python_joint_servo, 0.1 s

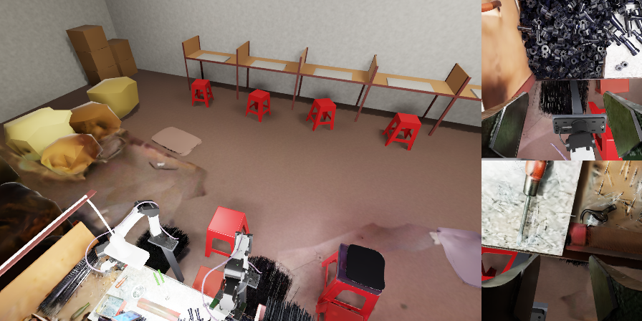R joints -27 81 53 -47 -10 -35, 237 -416 66, 30 5 -95, 16 -99 0, 56. L joints 10 85 111 -86 5 11, 279 351 310, 51 1 -86, -3 -100 -3, 87. Camera 534 513 1500, -69 -28 -67, -38 93 0
right.servo_j([-0.468, 1.421, 0.924, -0.815, -0.180, -0.604])
right.gripper.move(0.056)
left.servo_j([0.175, 1.480, 1.938, -1.504, 0.083, 0.188])
left.gripper.move(0.087)

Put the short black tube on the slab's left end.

right.servo_j([-0.609, 1.502, 1.022, -0.836, -0.269, -0.776])
right.gripper.move(0.057)
